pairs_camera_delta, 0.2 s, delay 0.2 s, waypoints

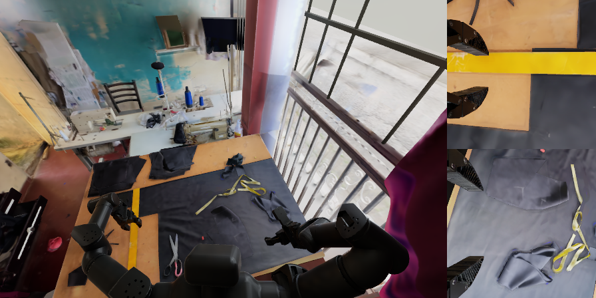R 264 439 1004, -18 37 91, 86 -38 33, 105. L -556 485 1206, 3 69 73, 96 -21 16, 56. Camera 1246, -3 -69 -72

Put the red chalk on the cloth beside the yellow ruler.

R: position x=+0 y=+0 z=+0 rotation rx=+0.0 ry=+0.4 rz=-0.7 | L: position x=+53 y=+6 z=-6 rotation rx=-0.6 ry=+0.5 rz=-0.3 grip=-3
